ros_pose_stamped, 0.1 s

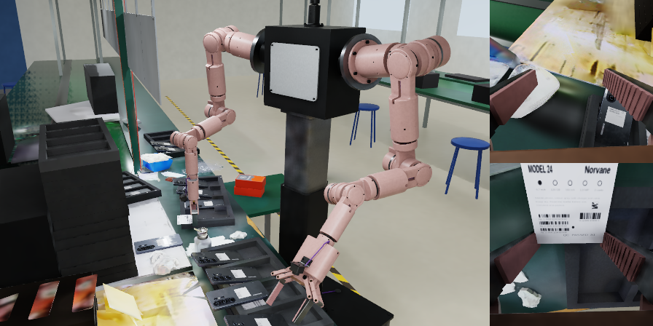R 301 -314 34, -1 -1 -100, -51 -86 1, 76. L 570 447 192, 74 1 -68, -1 -100 -2, 81. Base. Camera 1146 1007 849, -60 -72 -34, -77 64 0
right_pose: {position: {x: 0.3006, y: -0.3144, z: 0.0344}, orientation: {x: 0.965, y: -0.264, z: -0.004, w: 0.006}}
right_gripper: {position: 0.0764}
left_pose: {position: {x: 0.5697, y: 0.4473, z: 0.1922}, orientation: {x: -0.915, y: 0.008, z: -0.403, w: 0.008}}
left_gripper: {position: 0.0808}
base: {forward: 0.0000, left: 0.0000, turn_left: 0.000}

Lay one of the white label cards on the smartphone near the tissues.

right_pose: {position: {x: 0.3113, y: -0.3088, z: 0.0515}, orientation: {x: 0.966, y: -0.260, z: -0.008, w: 0.008}}
right_gripper: {position: 0.0707}
left_pose: {position: {x: 0.5697, y: 0.4472, z: 0.1923}, orientation: {x: -0.915, y: 0.007, z: -0.403, w: 0.009}}
base: {forward: 0.0000, left: 0.0000, turn_left: -0.002}
